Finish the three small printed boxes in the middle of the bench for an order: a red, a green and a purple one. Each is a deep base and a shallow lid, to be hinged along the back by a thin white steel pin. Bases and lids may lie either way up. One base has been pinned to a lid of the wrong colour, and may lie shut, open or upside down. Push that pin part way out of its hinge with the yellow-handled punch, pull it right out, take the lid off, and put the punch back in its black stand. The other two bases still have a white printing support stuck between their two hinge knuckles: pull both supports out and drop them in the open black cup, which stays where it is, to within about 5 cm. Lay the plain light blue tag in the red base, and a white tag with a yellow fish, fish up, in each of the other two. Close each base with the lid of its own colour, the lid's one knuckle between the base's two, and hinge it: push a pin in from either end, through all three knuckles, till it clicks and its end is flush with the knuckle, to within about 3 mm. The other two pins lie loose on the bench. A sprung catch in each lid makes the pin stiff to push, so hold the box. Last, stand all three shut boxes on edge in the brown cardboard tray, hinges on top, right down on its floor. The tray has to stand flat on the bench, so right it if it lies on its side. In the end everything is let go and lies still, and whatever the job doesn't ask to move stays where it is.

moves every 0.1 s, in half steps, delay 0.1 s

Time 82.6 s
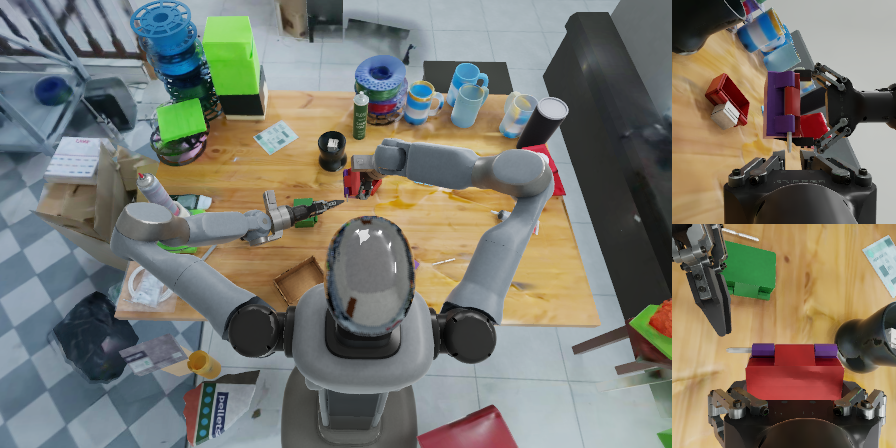C561 R512779442470590531494466594094e601671372 L504772422588523542537412470018e389691349

L523506515
L514506509
L504504506500500502482
L502502504500500502482
L500500502500500502490
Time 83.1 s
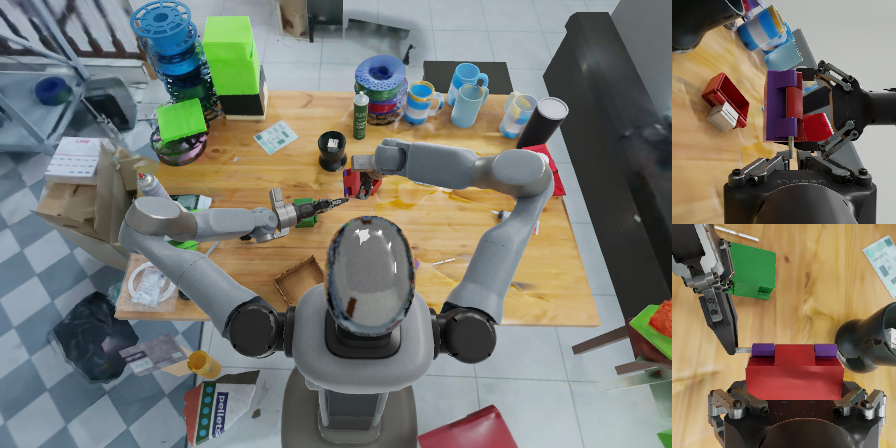C561 R512779442470590531494466594094e601671372 L508773424587524542538412470008e391692353

hold
hold
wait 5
L502502492
L501506484
L503510472
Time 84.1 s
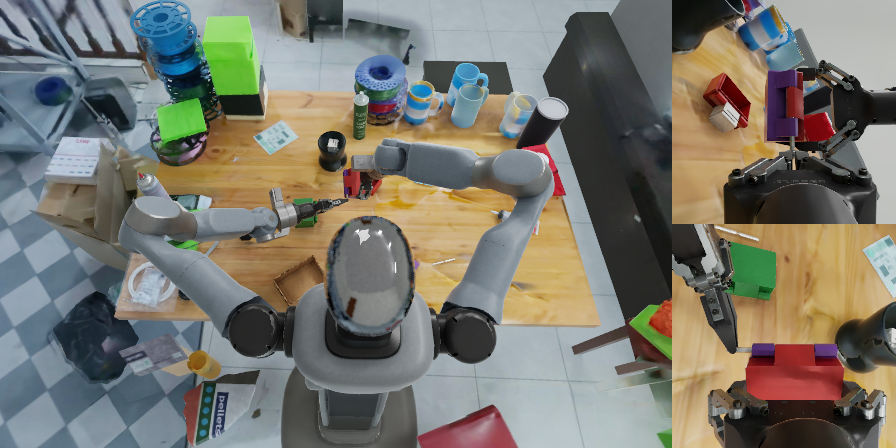C561 R512779442470590531494466594094e601671372 L508773424587524543539413470005e391692353

R502498504 L504514462
R502498506 L506518454
R502498506 L506518452
R502498504 L504518454
L504518456
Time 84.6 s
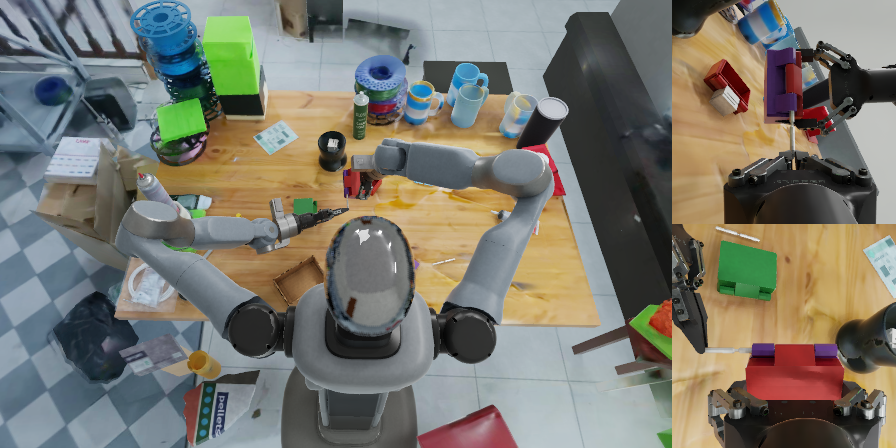C561 R512779442469590531494466594094e601671372 L509776416587524543539413470005e390693351

L504516458
L504516460
L503510476e492514490
L501506488e494512492
hold
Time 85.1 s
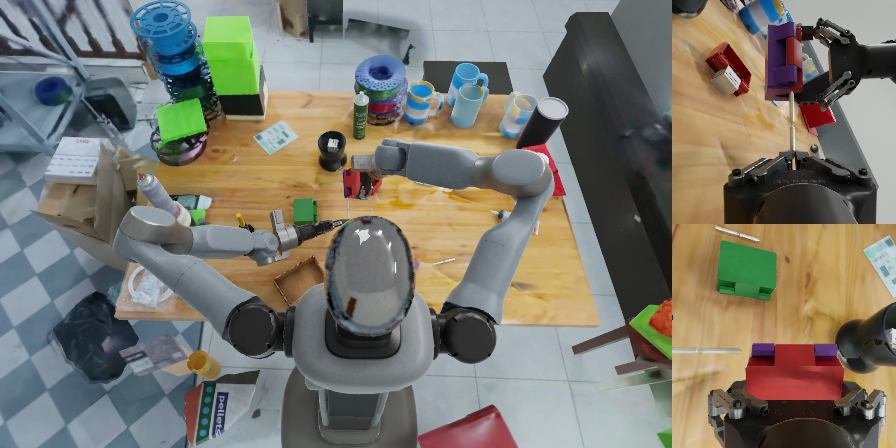C561 R512779442469590531494466594094e601671372 L509779409587524543539413470005e388695349

L500502496
L500504496
L500502496
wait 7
R516508491498500494490 L484502501
R531514482493502488490 L468502502
R564528461487504477490 L446502505
R589540444482504467490e464448494 L434500505
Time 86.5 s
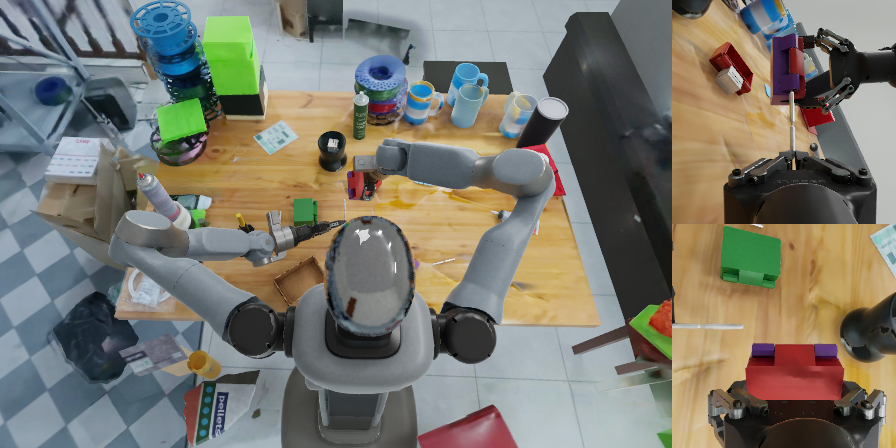C561 R518781440476593529493469595094e600669371 L505779407588524542538412470005e386695345

R607548435478504461490e448442497 L440502507
R615546432478504457490 L452502508
R615546436478506457490 L474500505
R609548435478506459490 L488502507
R584546452482504469490e441490513
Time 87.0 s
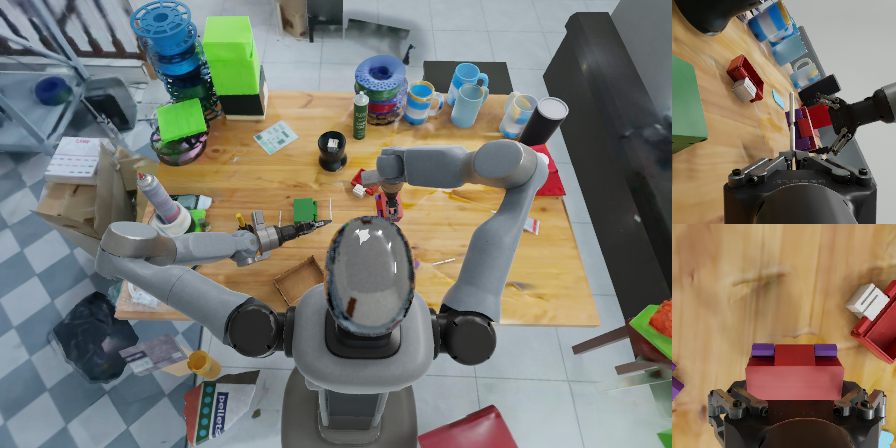C561 R546793424512599510491491599094e590661371 L494779408587524542539413470005e382694338

R564546463487502477490e443498515
R537542480493502486490
R515542489
R504530494
R500518496e474500505
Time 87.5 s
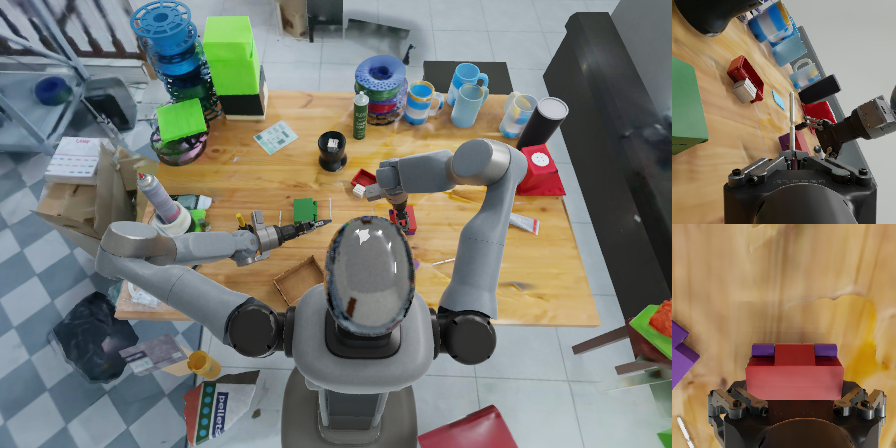C561 R558803418526596503492499600094e581662375 L494779408587524542539413470005e382694338

R498508498e474494501
hold
hold
hold
hold
R500502498500500500514 L488494507
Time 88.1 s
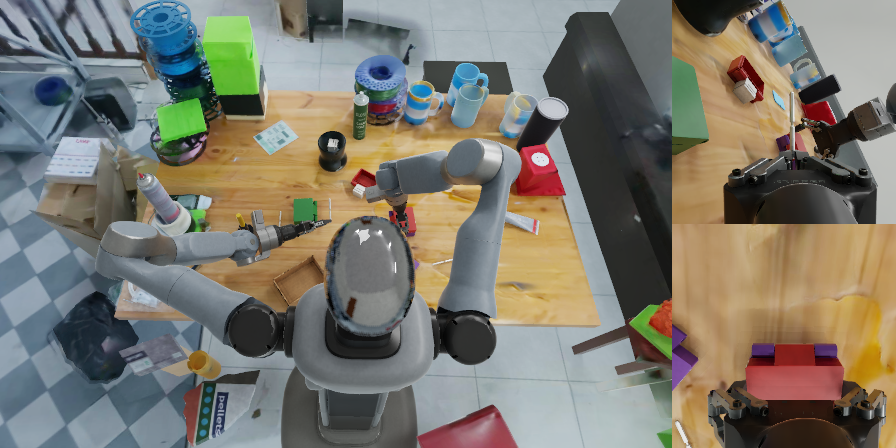C561 R558805417526596502493500600094e578662375 L494779408587524542539413470005e382694338

R500500498500500500511 L477488515
R498496498498500500509 L452476534
R498494496 L436468545502502502496
R492476498e484476491 L415460562
R488458497e481462483 L403454569
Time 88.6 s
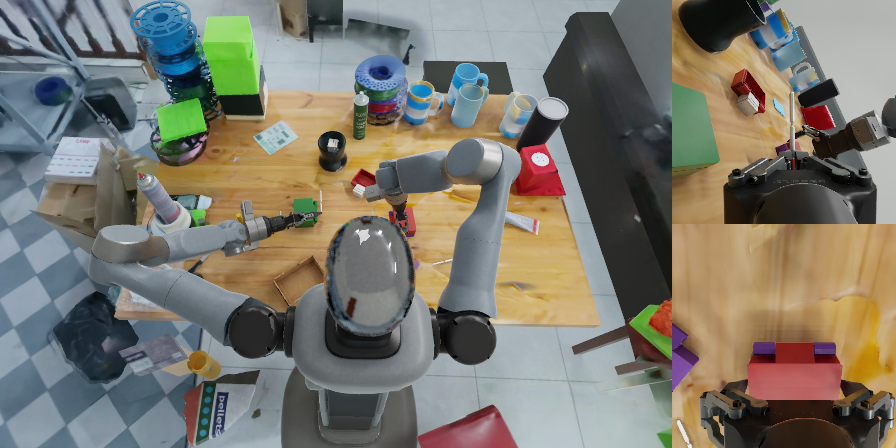C561 R557803417526596502493500600103e577660375 L484774414588524540538413470005e380692334

R482440499502494500500 L407458567
R480436497502488500500 L419464558502496500496
R466434500504472500500 L442476541e493504486
R456438502508458500500 L459482530e495506488
R446440501510444500500 L481492513
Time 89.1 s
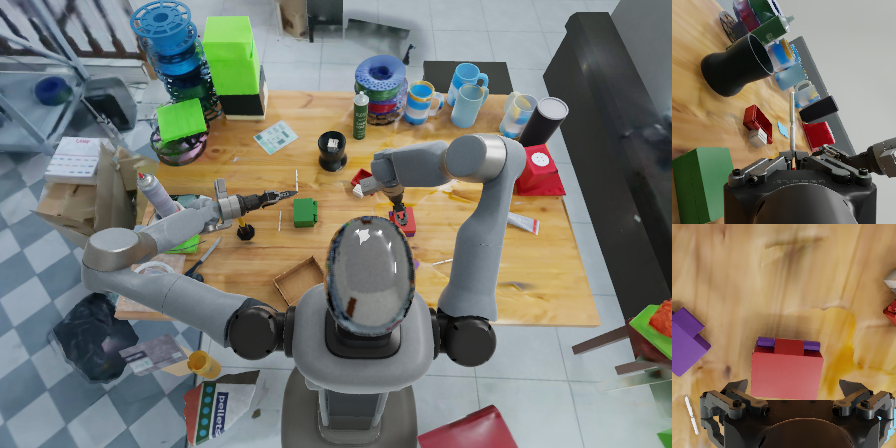C561 R552788419526596509479497598103e574649368 L466765427588524541538413470005e378690330

R440444499510434502500e518460465 L492498504
R436450499512430501500e537472470
R436456497510432502500
R434464497510428502500
R436468501512430501500e543496484
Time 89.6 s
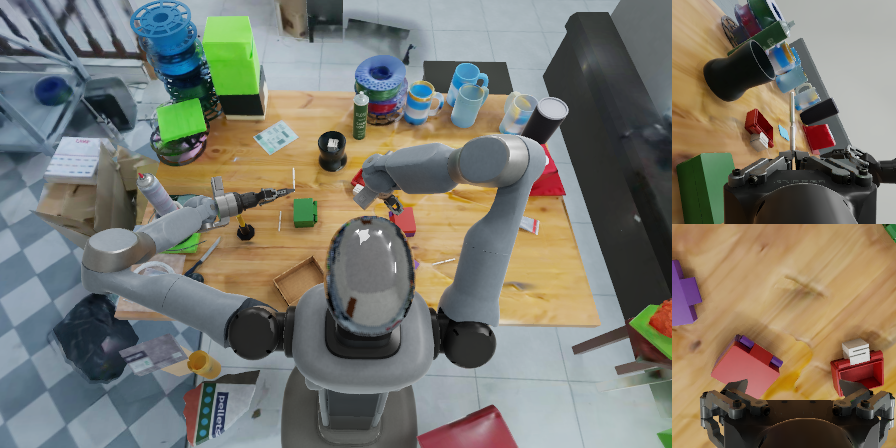C561 R536774422512594532426487566103e577639360 L464765428588524542538413470005e378690329

R442478497512434499500e554510495
R438486495510436502500
R438494495510434502500
R440494501512430501500e534518504
R442502501510432500500e541530514
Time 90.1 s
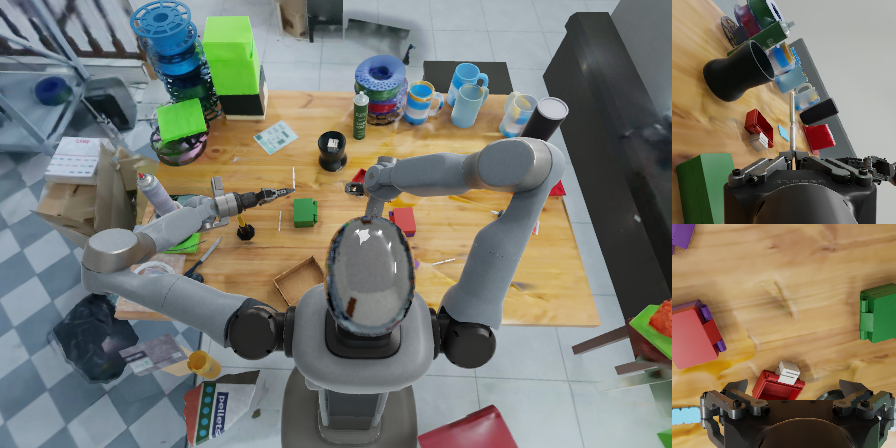C561 R518768425484588544402482500103e585640358 L464764428588524542538413470005e378690329

R436510501510432502500
R434514505512430501500
R442522507512432501500
R442530509512432501500e512552537
R442536509512432499500e508562544
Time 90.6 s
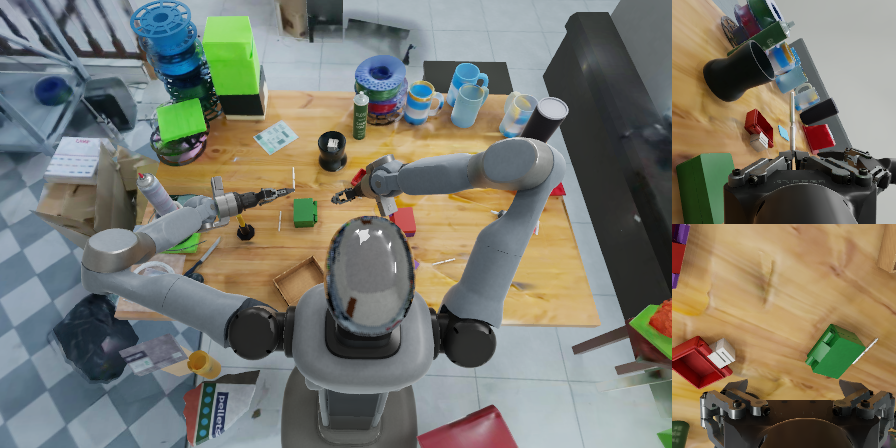C561 R502770426458584536420484443103e588646362 L464764428588524542538413470005e378690329

R438540511512434501500
R436544511512434501500
R441552513512434501500
R443560517512434501500e460584552
R451562516512442501500e464592548
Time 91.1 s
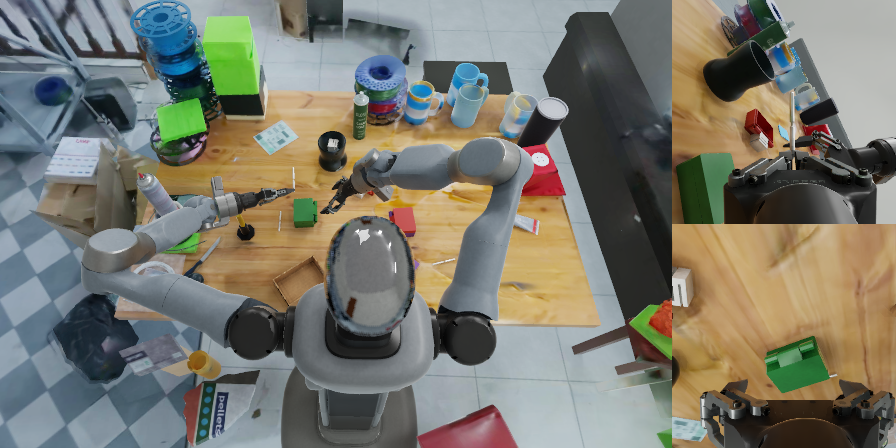C561 R486782426442581511472493404103e582661374 L464764428588524542538413470005e378690329

R451560516510450504500
R465544514508466502500
R483530513504482500500
R494514506502494500500e510532508
R498506502e518524503
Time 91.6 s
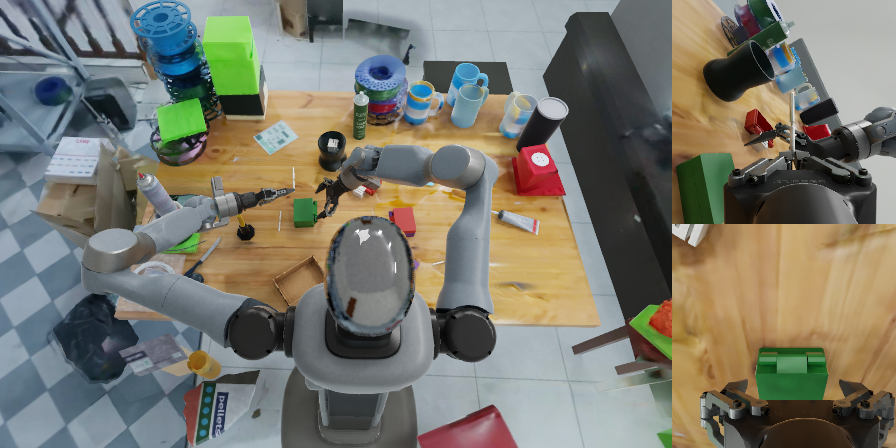C561 R477793428440580497505500400103e573676381 L464764428588524542538413470005e378690329

hold
R498502496
R498502496
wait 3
R492508496
R488514497
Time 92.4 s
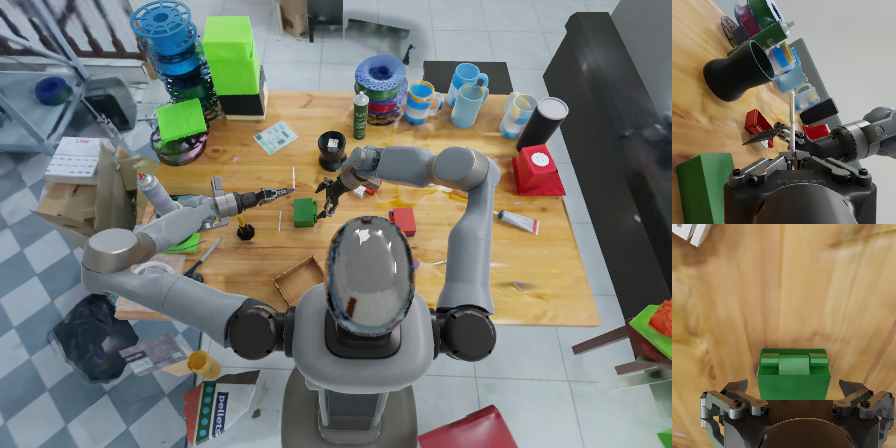C561 R477793429440580497505500400103e575679382 L464764428588524542538413470005e378690329

R476526495
R466534500e496552510
R466536498e500560510
R468534500
R478524503
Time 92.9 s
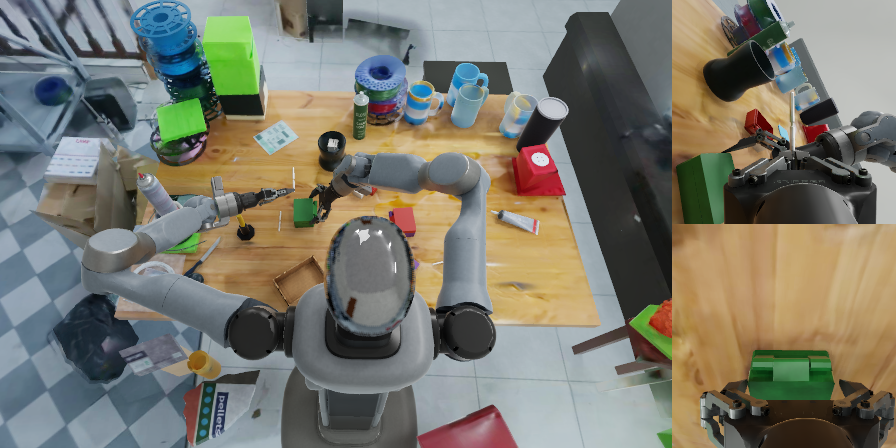C561 R470801427440580497505500400103e573688384 L464764428588524542538413470005e378690329

R484518501
R494508504500502500460e510524502
R498502502500502500460e514520501
R498498502500502502460
R500500500500500500460
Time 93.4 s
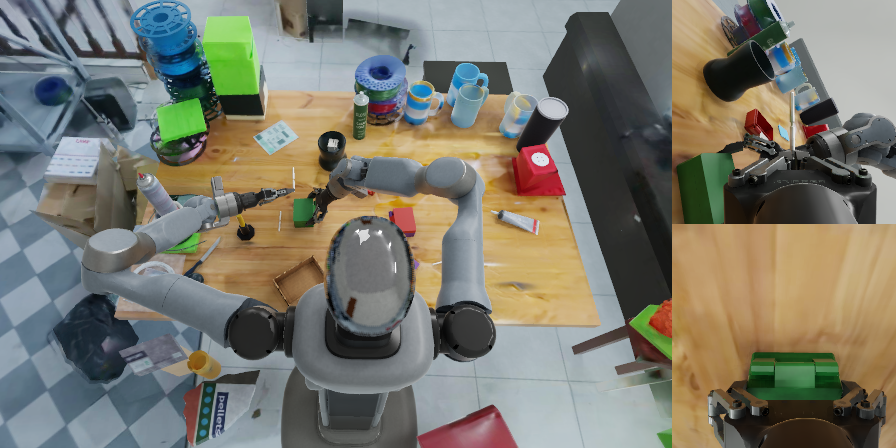C561 R468804428440580497504500400094e572693384 L464764428588524542538413470005e378690329

R500498500500498500460
R498498500
hold
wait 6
R500492500 L504498506508500506496
R502484500 L506496510516502509496
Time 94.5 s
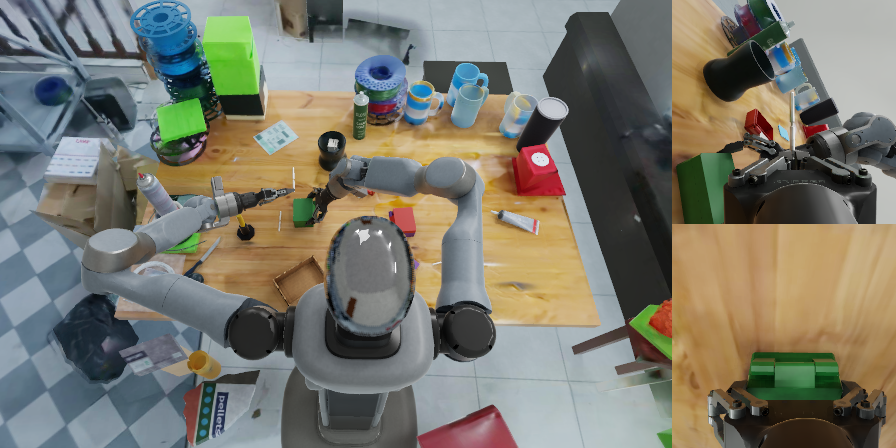C561 R467804428440580497505500400094e573693384 L464765429587524542539414469005e378690329

R512470501496506500490 L517488517533510520496
R520460501492512500490e546496494 L523486525548514530496
R536464504484524503490e564504491 L528480533556516533496
R548474504476534503490 L530484531556518537496
R566482507468546502490 L530480533558520537496
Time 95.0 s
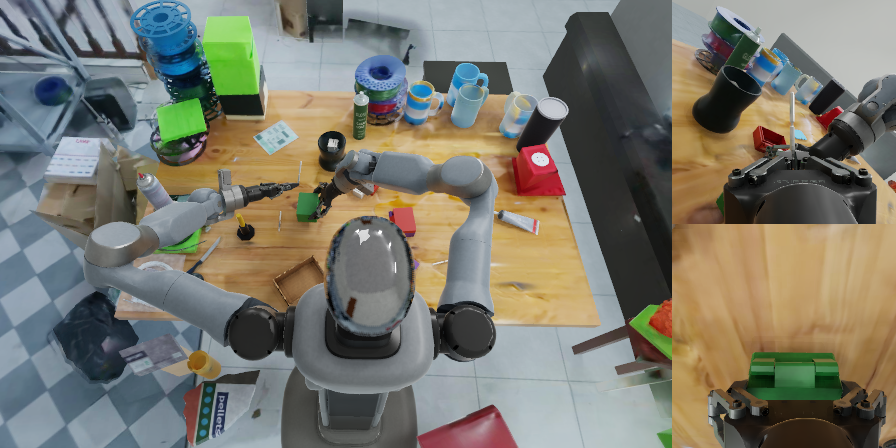C561 R475797429439580498488489401094e584692382 L469763435585531543553449432005e380687333

R573474508464554502490 L532478532558522537496
R571474511464554502490 L528484533556522537496
R562476507464552502490 L526482535556522537496e515488523
R558474507462556502490 L524484535556522537496e515488521
R559476509462558502490e539468478 L526480535556522535496
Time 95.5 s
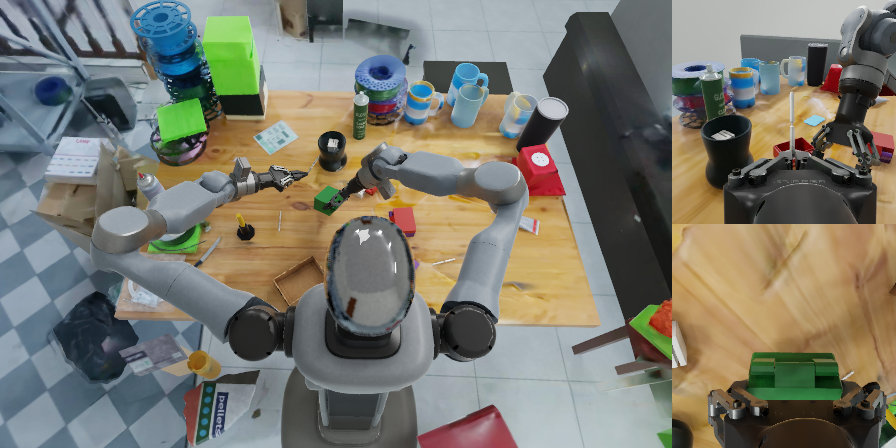C561 R492791433439579503447461425094e599691377 L476760442582537544545505411005e384683340

R550476508464554502490e523456483 L526482535556526537496
R551478512466552500490 L526484535554526539496
R545480510464554502490 L524484537556528541496
R542480508462554502490 L528482537558530541496
R534478508464552500490e506462490 L526482539556530539496e521490525
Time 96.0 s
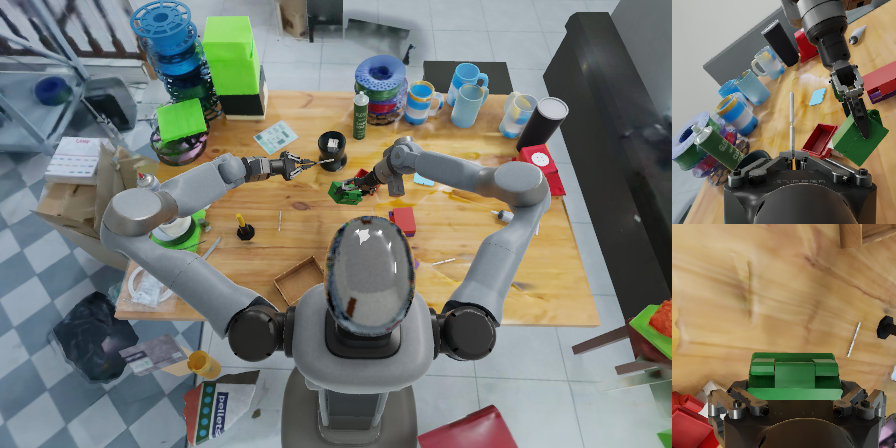C561 R506785435440579507421441485094e606684372 L483756451578544544505566425005e391676348

R531478513466552500490e500460490 L524482535552530540496e519496521
R527478513466552500490 L524482537550530538496
R525478511462556502490 L528482535550532538496
R519478513464554502490 L526480535550532536496
R515478513466552500490 L526480535550532536496
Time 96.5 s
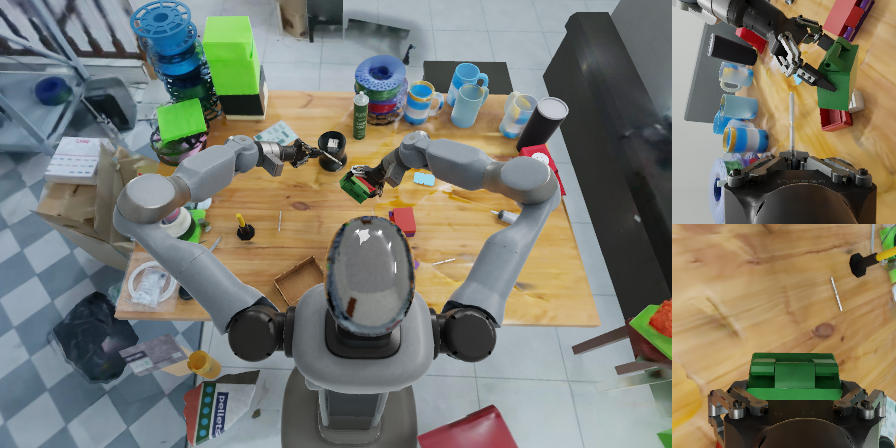C561 R512780438443582510429445545094e607678370 L490753459574551544460586468005e398673354

R507480512470546499490 L523484529542528532496
R498480510474540501490 L523486523535526528496
R494486508482526503490 L522496505523516519496e508500508
R494490506490514502490 L523504489512508509496e498504500
R496494502496506500490 L521512477504506504496
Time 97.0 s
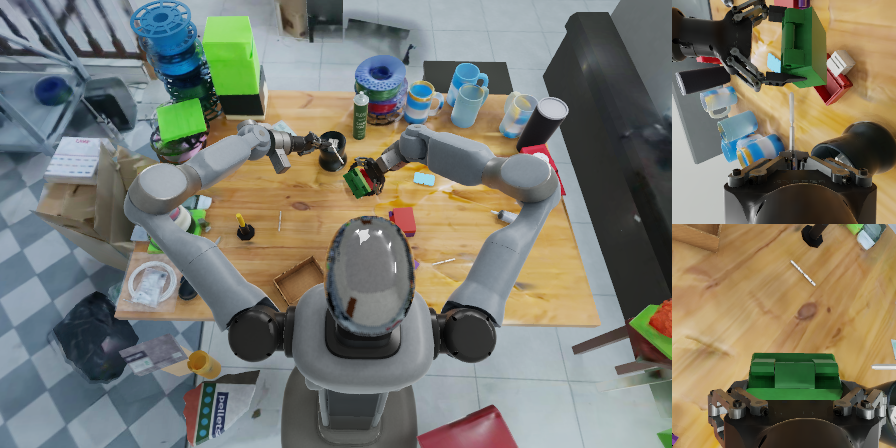C561 R513777440446584510448457574094e606676370 L495751464571554545439579500005e403670358

R498496500 L517512477
R498496498e506506500 L507508488
R498496500 L502504494
hold
hold
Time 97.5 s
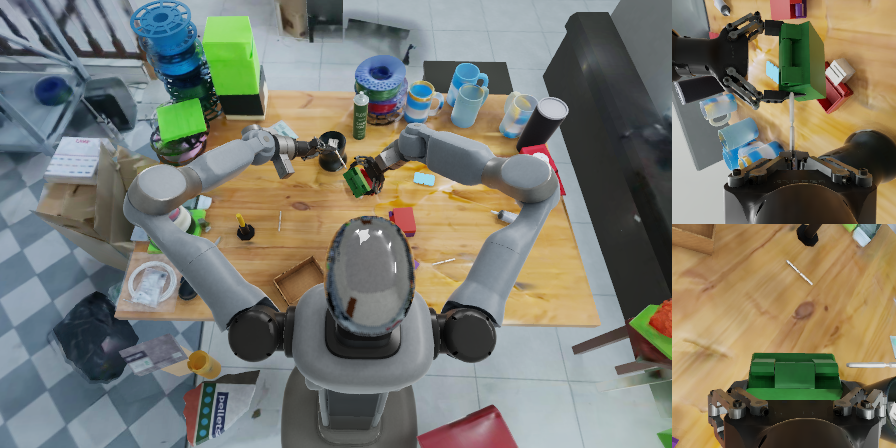C561 R512776441446584510449458575094e606677371 L497753460571555544438579502005e402671358

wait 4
L512500495
L522500493498502500496
L518498493
L508496500
hold
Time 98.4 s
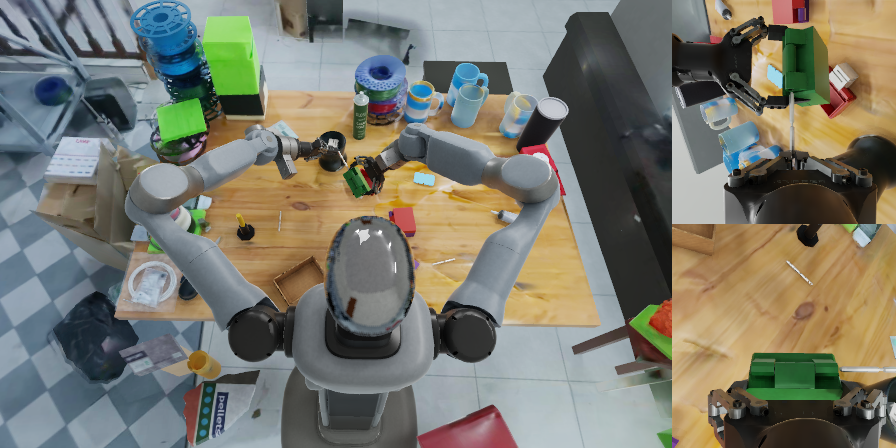C561 R512776441446584510449458575094e606677371 L500753459571555543438579502005e403670358

hold
L504500498
L506502494
L509504490
L508504490
L508504490
L508506490
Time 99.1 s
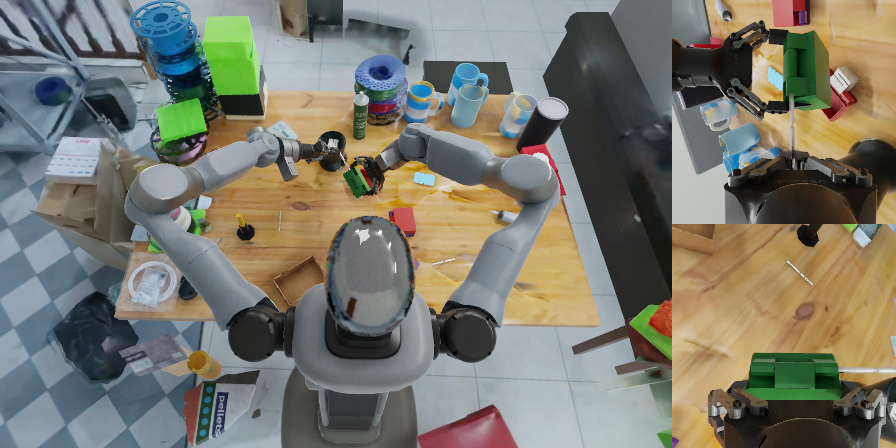C561 R512776441446584510449458575094e606677371 L501754458571555543438579502005e403670358

L506504492
L502502496
hold
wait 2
L504504496
L506506490
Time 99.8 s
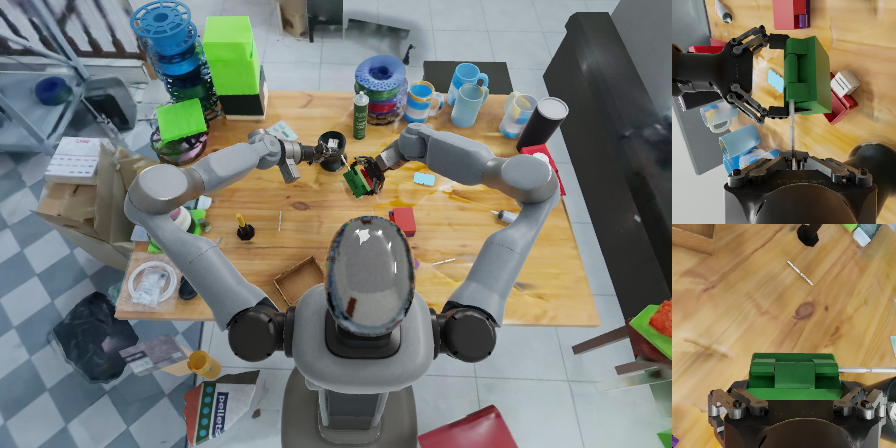C561 R513776441446584510449458575094e606677370 L502755457571555543438579502005e403670358

L509510484
L511510481
L513510481
L513512481
L513512479
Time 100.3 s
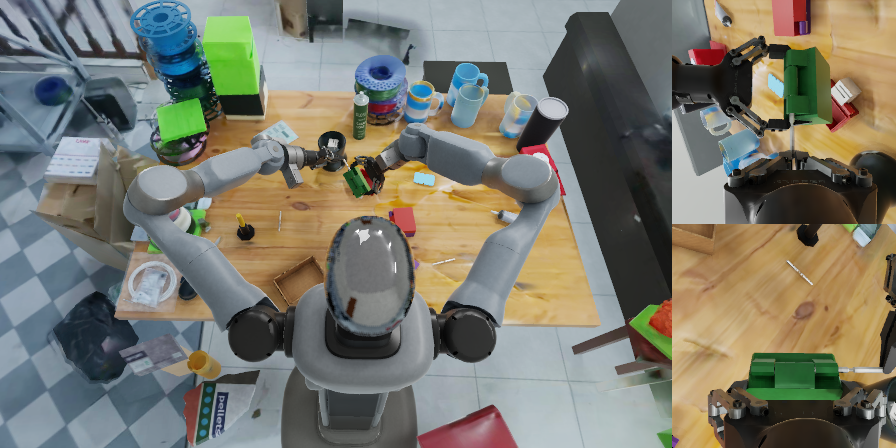C561 R513776441446584510449458575094e606677370 L504757453571555544438579502005e402671358

L515514477
L515514475
L517514473
L521516471
R496496502 L522518467
